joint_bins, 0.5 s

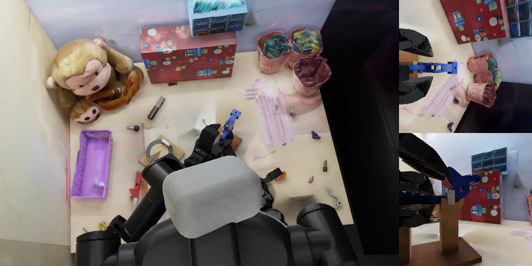R joints 23 -19 25 -101 -98 -7 24, 395 -86 120, 93 37 -1, -1 1 -100, 18. L joints -6 14 -40 -126 21 58 15, 422 -97 176, 68 -53 -50, -62 -79 -1, 38. Camera 6 15 1266, 35 -2 -93, -10 -99 -2

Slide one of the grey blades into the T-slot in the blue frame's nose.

128 128 128 128 128 128 128 0 121 132 124 132 142 123 139 105
